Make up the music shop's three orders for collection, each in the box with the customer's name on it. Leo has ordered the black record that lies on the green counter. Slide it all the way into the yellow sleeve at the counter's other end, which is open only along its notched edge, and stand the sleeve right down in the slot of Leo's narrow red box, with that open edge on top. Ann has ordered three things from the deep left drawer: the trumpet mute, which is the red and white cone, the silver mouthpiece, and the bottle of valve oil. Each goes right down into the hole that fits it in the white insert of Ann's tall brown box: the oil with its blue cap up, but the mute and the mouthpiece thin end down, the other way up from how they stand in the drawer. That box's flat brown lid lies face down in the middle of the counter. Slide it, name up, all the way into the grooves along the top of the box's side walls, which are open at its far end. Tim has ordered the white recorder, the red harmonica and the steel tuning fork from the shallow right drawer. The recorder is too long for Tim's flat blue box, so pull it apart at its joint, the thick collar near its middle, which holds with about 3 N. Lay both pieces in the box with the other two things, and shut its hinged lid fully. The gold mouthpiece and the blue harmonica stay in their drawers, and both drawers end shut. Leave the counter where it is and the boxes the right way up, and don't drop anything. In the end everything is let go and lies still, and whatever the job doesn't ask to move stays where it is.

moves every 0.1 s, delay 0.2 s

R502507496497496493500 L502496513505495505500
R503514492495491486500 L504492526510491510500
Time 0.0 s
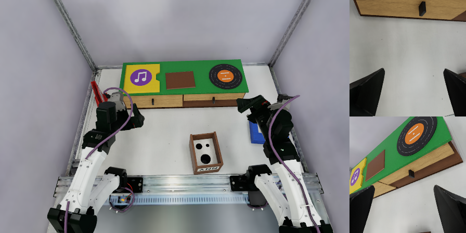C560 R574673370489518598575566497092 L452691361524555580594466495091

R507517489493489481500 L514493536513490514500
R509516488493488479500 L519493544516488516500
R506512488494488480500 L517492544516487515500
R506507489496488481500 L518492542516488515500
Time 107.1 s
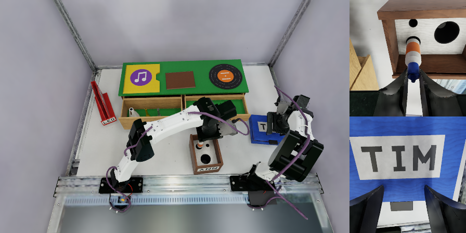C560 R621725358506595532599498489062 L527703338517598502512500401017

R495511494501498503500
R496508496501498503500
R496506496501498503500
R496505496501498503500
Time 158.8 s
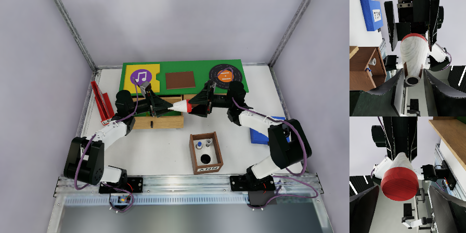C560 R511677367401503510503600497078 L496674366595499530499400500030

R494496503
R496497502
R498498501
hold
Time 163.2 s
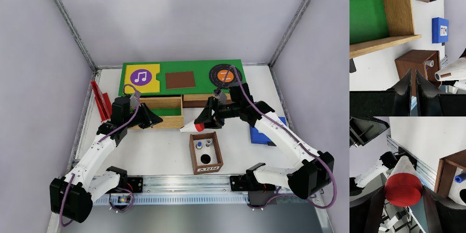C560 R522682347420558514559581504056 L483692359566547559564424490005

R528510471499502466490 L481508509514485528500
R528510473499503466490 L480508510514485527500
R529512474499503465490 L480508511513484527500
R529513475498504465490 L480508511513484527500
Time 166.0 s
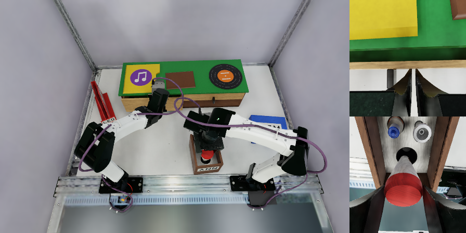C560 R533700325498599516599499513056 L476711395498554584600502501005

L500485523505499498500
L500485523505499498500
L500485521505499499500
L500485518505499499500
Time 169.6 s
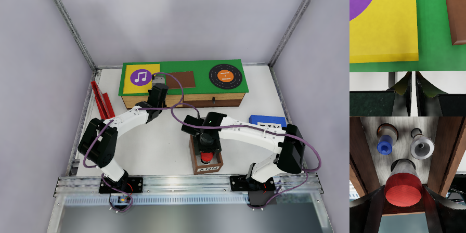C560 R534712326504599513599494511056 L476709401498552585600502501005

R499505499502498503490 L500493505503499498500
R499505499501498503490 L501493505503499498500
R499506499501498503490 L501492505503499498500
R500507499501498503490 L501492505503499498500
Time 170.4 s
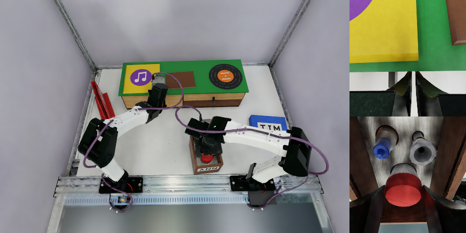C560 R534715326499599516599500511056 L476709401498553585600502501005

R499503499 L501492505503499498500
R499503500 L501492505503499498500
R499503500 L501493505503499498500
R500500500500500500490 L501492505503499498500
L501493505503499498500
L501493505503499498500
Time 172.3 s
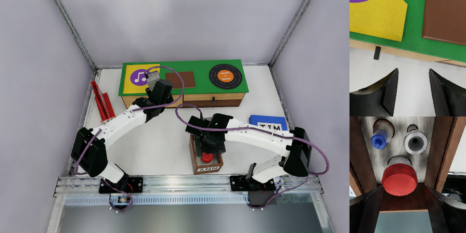C560 R536708325501599515599497513065 L485693392499555584593470521062

R516455513504493500500 L509523477481489493509
R521457517506491501500 L512521479480489491504
R521464516507490501500 L511522480481491493500
R526465520510487503500 L512525481480490492500
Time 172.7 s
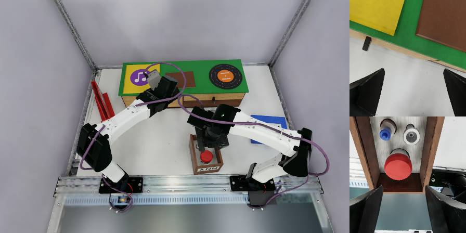C560 R537696329499599517599498517065 L490691394497561579585460533091

R529467523513483505500 L511527483479490491500
R526473521512485504500 L508526482480491493500
R530477522513486504500 L507526484480491493500
R530483523513487504500 L505526484480491493500
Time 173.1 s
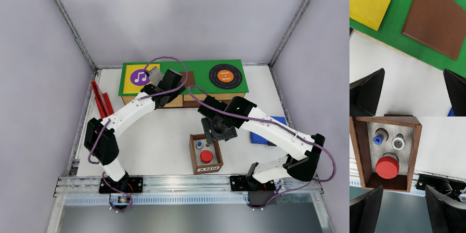C560 R545688336493597525597501526065 L496690397500566575575450543091

R533488525513488505500 L505525486480491493500
R536492524513491504500 L503527488480491493500
R534494522512491504500 L503528488480491493500
R533494523512493504500 L503528488480491493500
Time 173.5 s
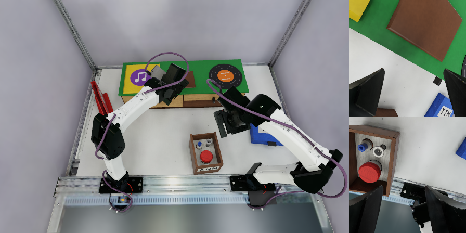C560 R557684343488593536595500531065 L501689400504571571565444552091

R521495519510493504500 L501528484481493495500
R507495513507492503500 L502529488480491493500
R495496508505491503500 L503530491479489490500
R491497505503493503500 L504530497478488489500
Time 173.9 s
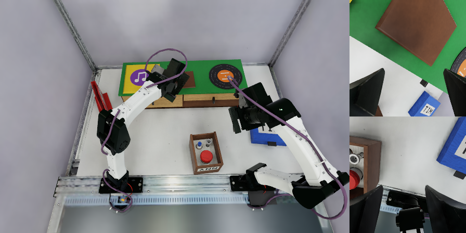C560 R569684348488589544595498530065 L504690404507574567553441560091

R492497504502495503500 L502532496479489490500
R492497504502496503500 L500532491479491493500
R493497504502497503500 L499530483482494497500
R494497503502498503500 L498531481482496498500
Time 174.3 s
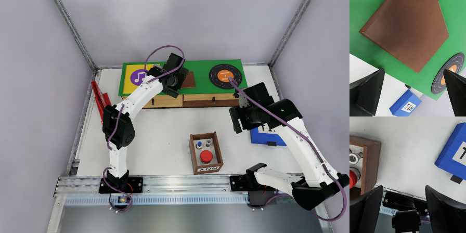C560 R568684348486589544594498535065 L506690412512577563537438569091

R496497502 L497531481483496499500
R497498501 L496532483483496500500
L495533485483496500500
L496534484483496501500
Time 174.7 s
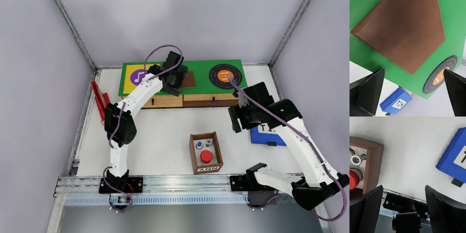C560 R566683349483588545593500536065 L507690414515578561529438573091

L496534483482496501500
L495535480483497502500
L495534477483499503500
L494534474484500505500
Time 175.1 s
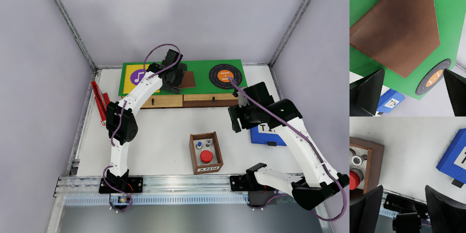C560 R566683349483588545593500536065 L507691417517578560523438575091

L494534474484500506500
L494534474485500506500
L494534474485500506500
L494533474485500506500
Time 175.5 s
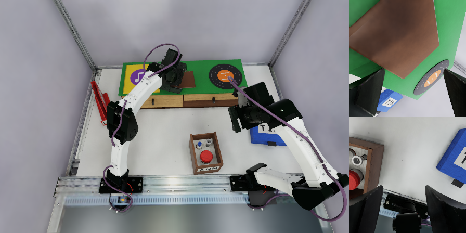C560 R566683349483588545593500536065 L507691417517578560522438575091

L492533476486501507500
L491532477486501507500
L492532477487501507500
L492532477487502507500
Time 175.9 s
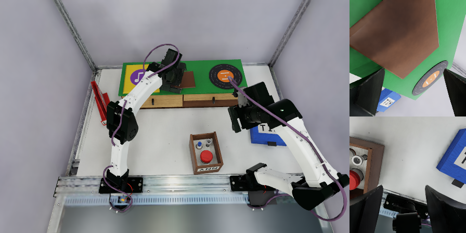C560 R566683349482588545593500536065 L507691417517579559520438576091

L492539477487502507500
L493546477487502508500
L492555473484503509500
L490563469481503512500
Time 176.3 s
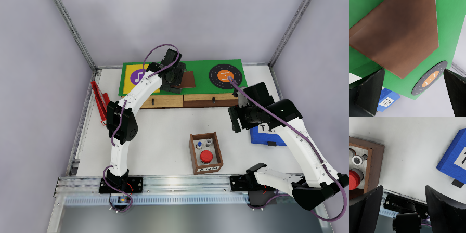C560 R566683349482588545593500537065 L507691417518578560519438576091

L488571464477504515500
L488571464476504515500
L488571464476504515500
L488571464476504515500
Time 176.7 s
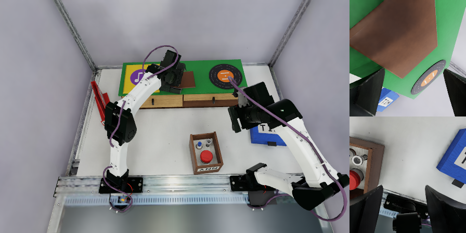C560 R566683349482588545593500536065 L507690417518577561518436575091

L488571464476504515500
L488571464476504515500
L488571464476504515500
L488571464476504515500
L488571464476504515500
L488571464476504515500
L488571464476504515500
L488571464476504515500
L488570464476504515500
L488571464476504515500
L500500500500500500500
hold
L500501499
L499503498
L496500490496500503500
L493497483493500505500
L491497472489501507500
L490498463487502509500
L494494461489503508500
L497490463491503506500
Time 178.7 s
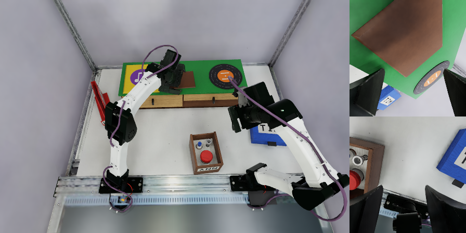C560 R566683349482587545593500536065 L505691413515582555520443580091

L500487474496503504500
L502480487501502500500
L501486498504501499500
L500494501504501499500
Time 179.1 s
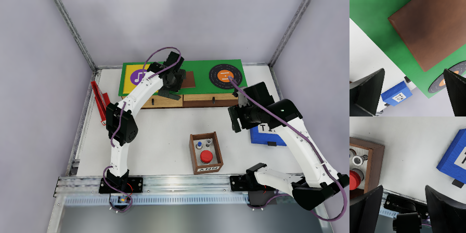C560 R566683349482587545593500536065 L506694405513587547525452584091

L500494501504500499500
L499500501
L498500502503500499500
L498500503
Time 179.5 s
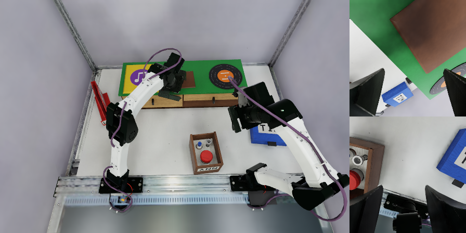C560 R566683349482587545593500536065 L506696406512588547525452584091

L497496503503500499500
L498494504503501499500
L498494504503501499500
L498497504
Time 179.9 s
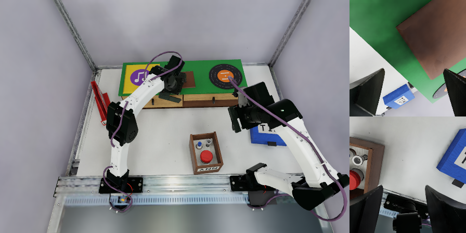C560 R566683349482587545593500536065 L506699406512588546525452584091

L497501505
L496502505
L497500504
L497498503
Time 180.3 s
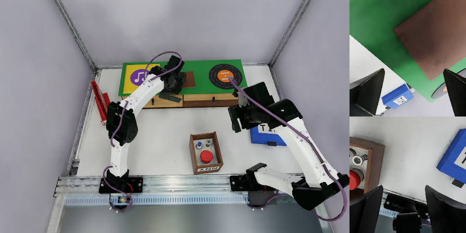C560 R566683349482587545593500536065 L506700407513587547524452584091

L498498502
L498499501
L498498501
L497499500
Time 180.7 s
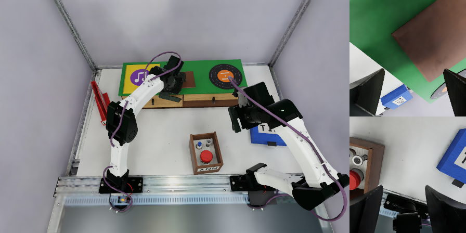C560 R566683349482587545593500536065 L506700407514587547524451584091

L497499500
L497498500
L498495501
L500494501
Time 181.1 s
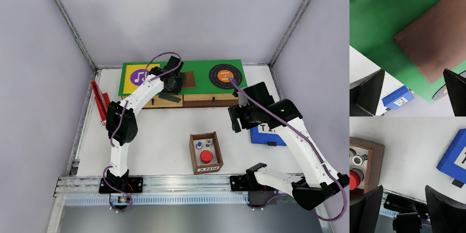C560 R566683349482587545593500536065 L505701407513587547526451584091

L500494501
L500494501
L500494501
L500494501
L500495501
L500495501
L500495501
L500495501
L500495501
L500495501
L500495501
L500495501
L500495501
L500495501
L500496500
L500496500
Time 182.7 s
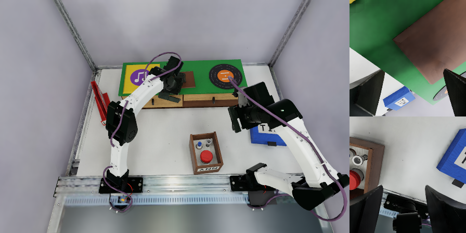C560 R566683349482587545593500536065 L505701407513587547526451583091

L500498500
hold
hold
hold
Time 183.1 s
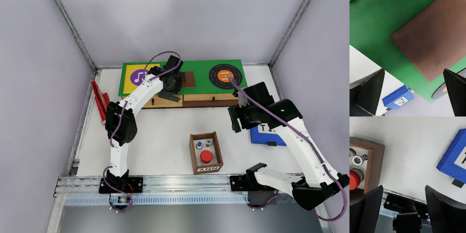C560 R566683349482587545593500536065 L505699408514587548526450583091

L500507505500499500500
L500512510
L499519506498499502500
L497527500494499504500
L495536493491500506500
L493544488487501508500
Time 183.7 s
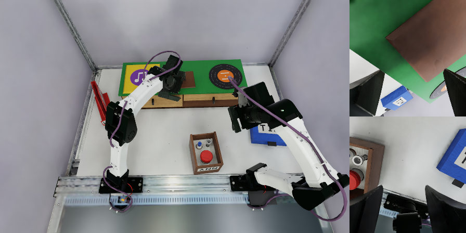C560 R566683349482587545593500536065 L505699409514586549525449582091

L493543488487501508500
L494542488488501508500
L495535481490501506500
L495530474491501505500
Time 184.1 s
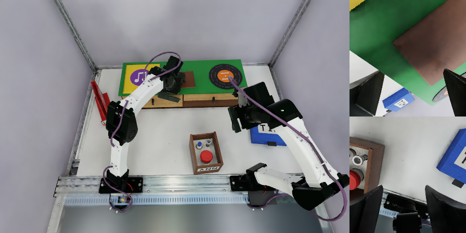C560 R566683349482587545593500536065 L505702408512588546526452584091

L494531466491501506500
L493530460491501506500
L494529455490501507500
L496529453490502506500
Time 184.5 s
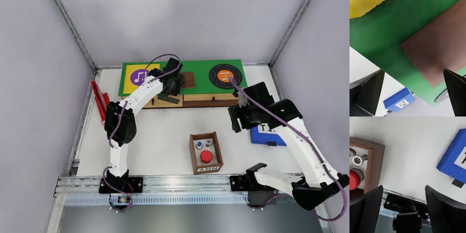C560 R566683349482587545593500536065 L504703405512587547525451583092

L496529454489502506500
L495530454489502506500
L495530454489501507500
L494529453490501507500
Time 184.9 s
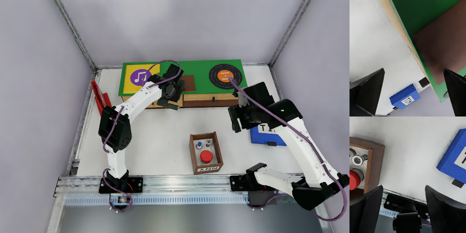C560 R566683349482587545593500536065 L504702396512588546526452584092

L494529462490501507500
L493529470490501507500
L493529480490501507500
L492529482491501506500
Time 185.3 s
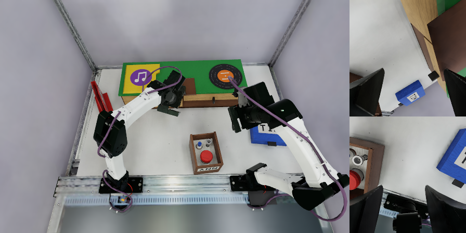C560 R566683349482587545593500536065 L505702389512588546527453584092

L495506490495500504500
L498483498499499501500
L501468491502498499500
L504456484505497497500
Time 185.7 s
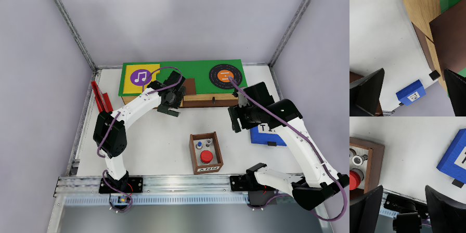C560 R566683349482587545593500536065 L504702388511589545527454584092

L506468476510497497460
L506480471514497499460
L504495484520496501460
L505507499524494502477
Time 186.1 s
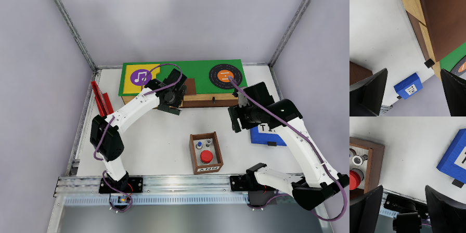C560 R566683349482587545593500536065 L507690382514584553526446580054

L508510515527492501481
L510507522530490500491
L511500523531489498500
L511494522533488496500
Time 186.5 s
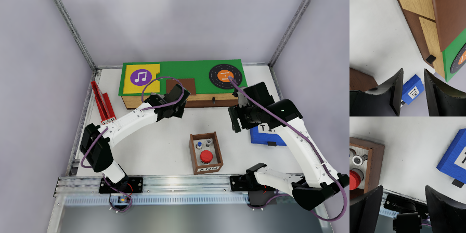C560 R566683349482587545593500536065 L507695379508573568527432568032

L511491521533487494500
L510490520533486493500
L509491519532485493500
L509494519530483493500
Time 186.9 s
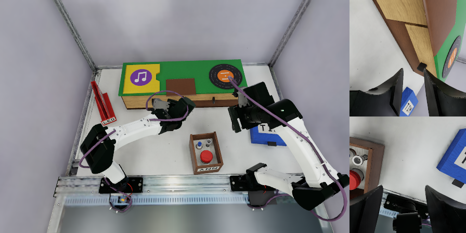C560 R566683349482587545593500536065 L510696382503551586521416549032

L509501517526483493500
L507504514523483494500
L504503511519485494500
L502502509517485494500
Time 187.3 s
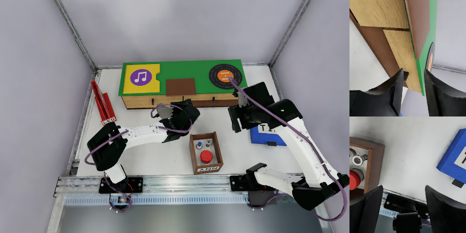C560 R566683349482587545593500536065 L514694387493528596510405528032

L501504507515485494500
L502508505514485494500
L501509503510490497500
L500506501506493498500
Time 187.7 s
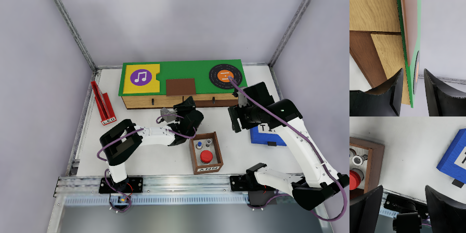C560 R566683349482587545593500536065 L515694390481513597500401513032

L499501500504496499500
L500503499
L501506499
L503509499499500503500
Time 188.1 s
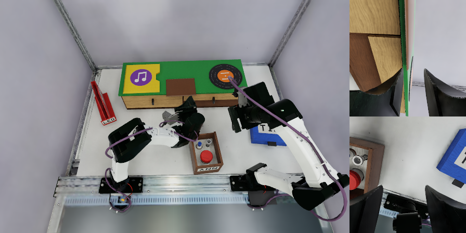C560 R566683349482587545593500536065 L514693391476508597495400507032

L503511499499501504500
L503511499498501504500
L502508499499501503500
L500504499
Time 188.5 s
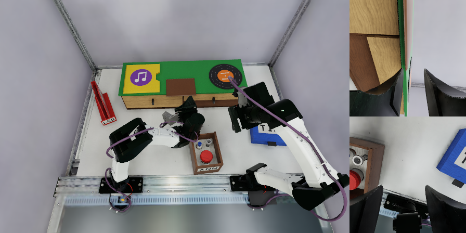C560 R566683349482587545593500536065 L515694391475507597497400507032

L500502499
L499502500
L499502500
L499502499
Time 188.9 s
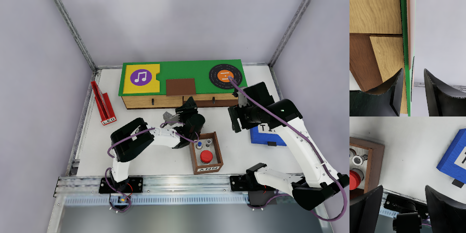C560 R566683349482587545593500536065 L515695391475507597498400507032

hold
hold
hold
hold
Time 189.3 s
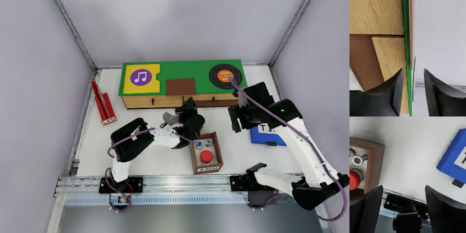C560 R566683349482587545593500536065 L514695390475507597499400507032

hold
L499500508500502499500
L498500514500503499500
L497501518500504499500
L497501516500503500500
L497503514
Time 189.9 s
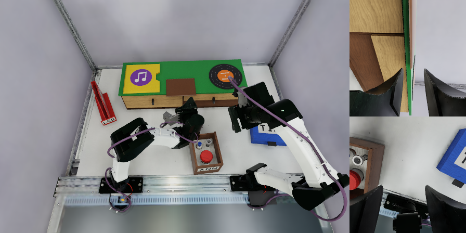C560 R566683349482587545593500536065 L515695392478507597498400507032

L500503512
L500504512
L500503513
L499501515
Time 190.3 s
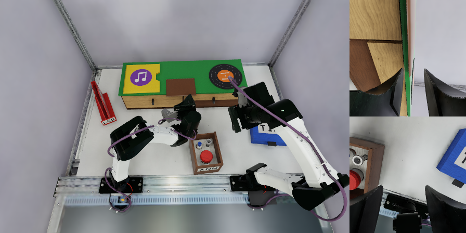C560 R566683349482587545593500536065 L514695395479507597498400507032

L499499515
L501497512
L502495509
L503494507
